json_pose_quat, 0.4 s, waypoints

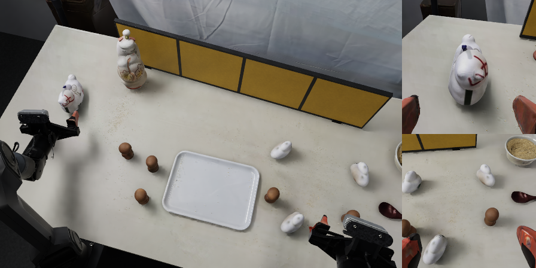R 203 -320 228, 74 -10 -66, -12 -99 2, 99. L 359 493 81, 90 19 -40, 21 -98 1, 90. Camera -8 -48 985, 42 11 -90, 26 -97 0
{"right": {"position": [0.203, -0.320, 0.228], "rotation": [0.034, 0.910, -0.051, 0.410], "gripper": 0.099}, "left": {"position": [0.359, 0.493, 0.081], "rotation": [0.054, -0.832, -0.091, -0.545], "gripper": 0.090}}

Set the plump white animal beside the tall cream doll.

{"right": {"rotation": [0.034, 0.910, -0.051, 0.411], "gripper": 0.100}, "left": {"position": [0.427, 0.512, 0.036], "rotation": [0.052, -0.833, -0.088, -0.544]}}
